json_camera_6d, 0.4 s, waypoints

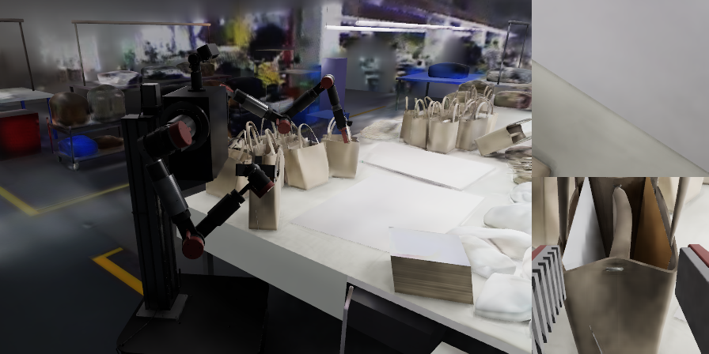R -22 -25 1543, 10 -1 99, 99 4 -10, 39. L 388 -189 1925, 31 91 27, -12 32 -94, 70. Camera 821, 0 -94 -34
{"right": {"position": [-0.022, -0.025, 1.543], "rotation": [0.035, -0.999, -0.014, 0.994, 0.036, -0.102], "gripper": 0.039}, "left": {"position": [0.388, -0.189, 1.925], "rotation": [0.942, -0.262, -0.211, -0.121, 0.324, -0.938], "gripper": 0.070}}

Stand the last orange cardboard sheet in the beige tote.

{"right": {"position": [-0.022, -0.029, 1.533], "rotation": [0.034, -0.998, -0.043, 0.994, 0.039, -0.101], "gripper": 0.040}, "left": {"position": [0.387, -0.188, 1.925], "rotation": [0.942, -0.262, -0.210, -0.120, 0.323, -0.939], "gripper": 0.070}}
